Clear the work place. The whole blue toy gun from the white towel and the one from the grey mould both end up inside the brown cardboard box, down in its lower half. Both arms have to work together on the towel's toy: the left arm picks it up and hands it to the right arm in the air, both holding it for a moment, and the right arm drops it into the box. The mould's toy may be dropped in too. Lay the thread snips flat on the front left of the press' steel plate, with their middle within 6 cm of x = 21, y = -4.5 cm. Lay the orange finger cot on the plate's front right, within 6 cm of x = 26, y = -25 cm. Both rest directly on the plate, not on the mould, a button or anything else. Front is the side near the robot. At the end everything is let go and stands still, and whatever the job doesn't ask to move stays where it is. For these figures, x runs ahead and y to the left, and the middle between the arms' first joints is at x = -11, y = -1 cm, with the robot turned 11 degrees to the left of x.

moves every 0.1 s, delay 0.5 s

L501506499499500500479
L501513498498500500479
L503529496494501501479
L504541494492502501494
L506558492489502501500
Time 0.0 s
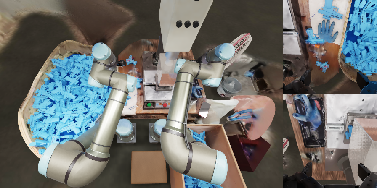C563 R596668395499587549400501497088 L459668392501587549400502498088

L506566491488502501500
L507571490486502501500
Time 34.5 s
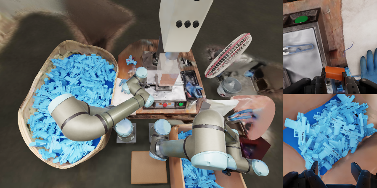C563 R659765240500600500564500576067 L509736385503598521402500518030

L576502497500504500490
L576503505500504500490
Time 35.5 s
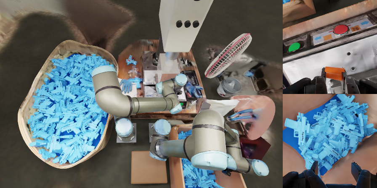C563 R659765240500600500564500576067 L573738375507598520405500531030

L501504500
hold
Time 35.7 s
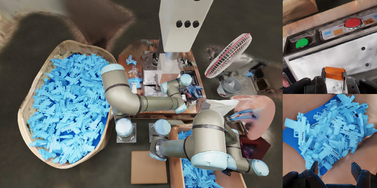C563 R659765240500600500564500576067 L580741377506598520405500531030

hold
hold
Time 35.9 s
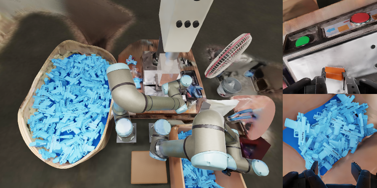C563 R659765240500600500564500576067 L582746379507598520405500532030

hold
L500499500500500500527
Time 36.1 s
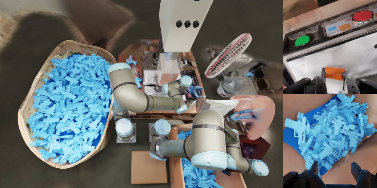C563 R659765240500600500564500576067 L583747379507598520405500532030

L500499500500500500527
L500494499500500500527
L500490498500500500520
L498476495500500500507
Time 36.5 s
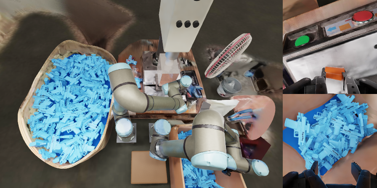C563 R659765240500600500564500576067 L582747379507598520405500532029

L496466493
L492458490
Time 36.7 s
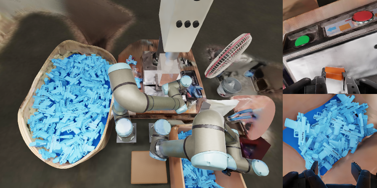C563 R659765240500600500564500576067 L582747379507598520405500532033

L488458489
L488468491
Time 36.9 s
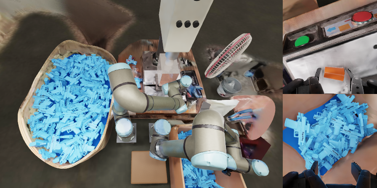C563 R659765240500600500564500576067 L582747379506598519405500532049

L492478495
L497491498
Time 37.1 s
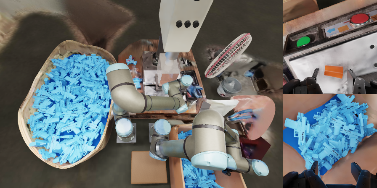C563 R659765240500600500564500576067 L582742378506598519405500532056

L499495500
hold
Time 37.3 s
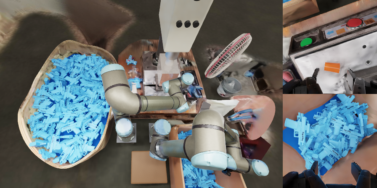C563 R659765240500600500564500576067 L580735376506598519405500532056

hold
hold
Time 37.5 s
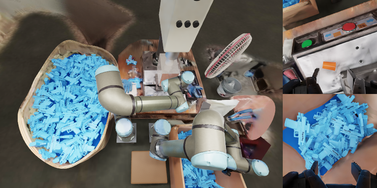C563 R659765240500600500564500576067 L578729374506598519405500532056

hold
hold
